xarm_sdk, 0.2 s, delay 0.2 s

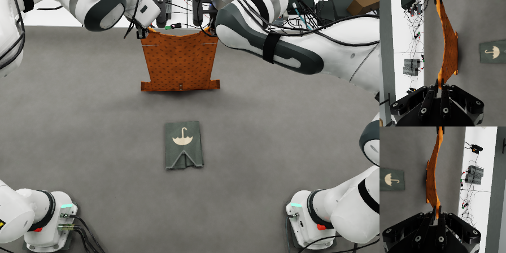R 585 -94 419, 37 11 -92, 92 6 38, 11. L 574 137 416, 38 -7 -92, -93 -5 -37, 12. Camera -49 4 1023, 39 -3 -92, -1 -100 3
right.set_servo_cartesian([584.6, -93.5, 418.7, 157.8, -4.7, 95.7])
right.set_gripper_position(108)
left.set_servo_cartesian([573.8, 136.8, 416.5, -157.9, -4.6, -88.6])
left.set_gripper_position(111)

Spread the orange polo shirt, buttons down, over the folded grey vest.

right.set_servo_cartesian([585.5, -92.3, 419.6, 157.8, -4.7, 95.7])
right.set_gripper_position(2)
left.set_servo_cartesian([574.0, 137.0, 416.5, -158.0, -4.6, -88.6])
left.set_gripper_position(3)
